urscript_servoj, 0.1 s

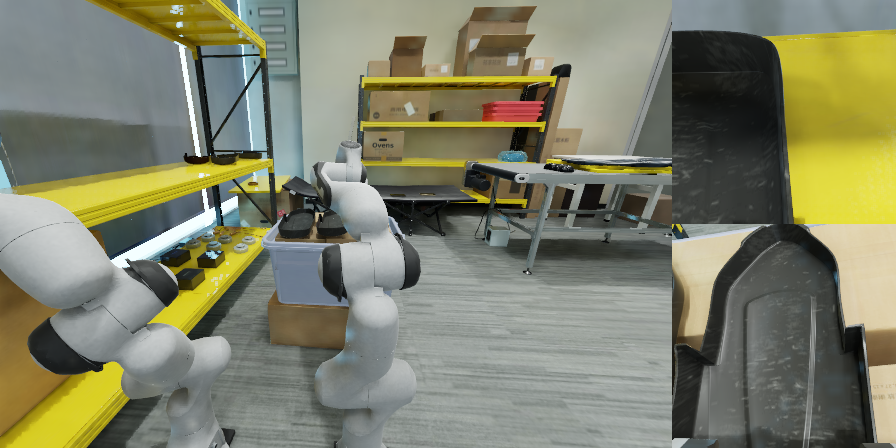R joints 8 -14 2 -97 5 113 57, 544 -139 666, 48 15 -86, 1 -99 -17, 49. L joints 29 -39 33 -81 38 92 37, -102 670 846, 0 69 -73, 100 -4 -4, 13. Camera -520 -225 943, 94 9 -32, 10 -100 0
servoj([0.1332, -0.2461, 0.0418, -1.6853, 0.0823, 1.9690, 0.9874]) # right
rq_move(93) # right
servoj([0.5114, -0.6863, 0.5756, -1.4066, 0.6660, 1.6036, 0.6376]) # left
rq_move(213) # left

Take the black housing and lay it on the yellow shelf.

servoj([0.1337, -0.2385, 0.0411, -1.6747, 0.0843, 1.9653, 0.9853]) # right
rq_move(90) # right
servoj([0.5300, -0.6865, 0.5641, -1.4257, 0.6761, 1.6171, 0.6121]) # left
rq_move(255) # left
